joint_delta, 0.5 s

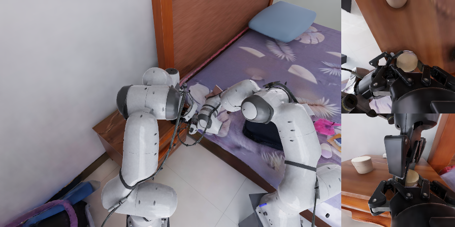R joints 17 54 13 -102 145 129 4, 619 154 6, 56 80 -21, 82 -57 0, 76. L joints -11 35 -3 -107 3 143 50, 618 151 17, 1 0 -100, 92 39 1, 73. Camera -208 215 1053, 62 -5 -79, -7 -100 0

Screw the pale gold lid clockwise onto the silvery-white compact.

R500500500500500500500460 L507511495520502486509516
